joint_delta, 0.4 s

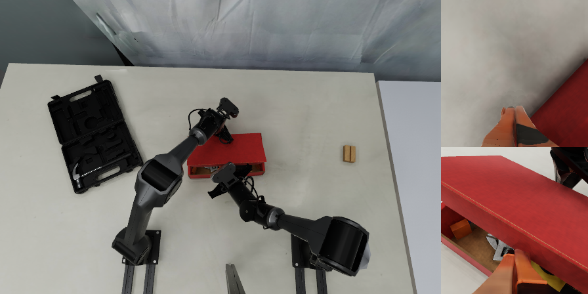R joints 63 99 -40 66 -26 -48, 255 22 102, 64 42 -64, 59 -80 7, 0. L joints -30 130 -100 4 52 9, 422 39 52, 15 -8 -99, -69 -72 -5, 0. Camera 60 22 971, 31 0 -95, 2 -100 0

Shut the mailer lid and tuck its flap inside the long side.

R492501499493485513500 L493505504497519501500
